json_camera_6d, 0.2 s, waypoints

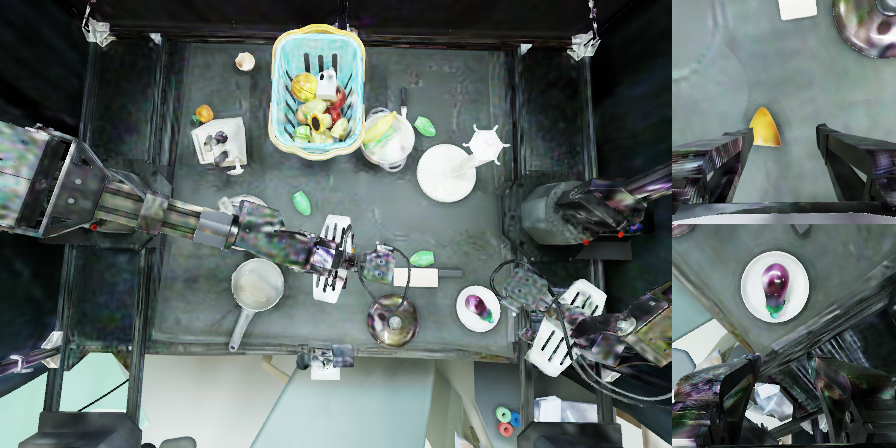R 356 180 560, 3 21 98, 64 -76 14, 38. L 18 73 626, 33 17 93, -17 98 -12, 47. Camera 717, 1 -10 -99
{"right": {"position": [0.356, 0.180, 0.560], "rotation": [-0.767, -0.622, 0.155, 0.641, -0.755, 0.139], "gripper": 0.038}, "left": {"position": [0.018, 0.073, 0.626], "rotation": [0.927, 0.121, -0.356, -0.174, 0.977, -0.120], "gripper": 0.047}}

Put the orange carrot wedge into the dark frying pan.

{"right": {"position": [0.356, 0.180, 0.560], "rotation": [-0.768, -0.622, 0.156, 0.640, -0.756, 0.137], "gripper": 0.038}, "left": {"position": [0.010, 0.061, 0.635], "rotation": [0.940, 0.095, -0.328, -0.140, 0.983, -0.115], "gripper": 0.047}}
